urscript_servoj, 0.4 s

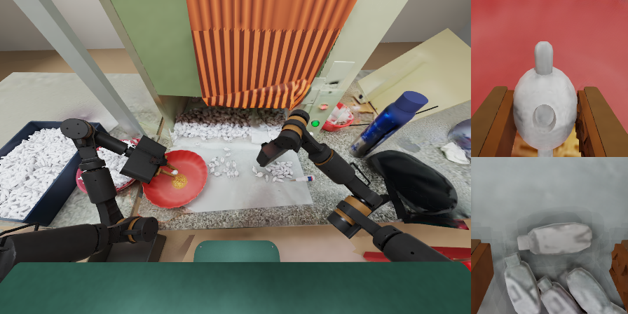R joints 151 -100 40 84 32 -110 -156, 499 -133 37, 15 11 -98, 59 -81 0, 39. L joints -121 -105 86 -116 -45 133 65, 426 237 77, -13 -73 -67, -99 17 1, 18. Base. Head 0 57. Camera 147 2 610, 54 0 -84, 0 -100 -1
servoj([2.6403, -1.7380, 0.6993, 1.4614, 0.5548, -1.9280, -2.7162]) # right
rq_move(118) # right
servoj([-2.1115, -1.8336, 1.5001, -2.0227, -0.7932, 2.3150, 1.1350]) # left
rq_move(191) # left
set_base([0.000, 0.000, 0.0000])
set_head([0.0000, 1.0003])

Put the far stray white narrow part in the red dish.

servoj([2.6445, -1.6981, 0.6347, 1.4418, 0.5987, -1.8553, -2.6917]) # right
rq_move(212) # left
set_base([0.000, 0.000, -0.0006])
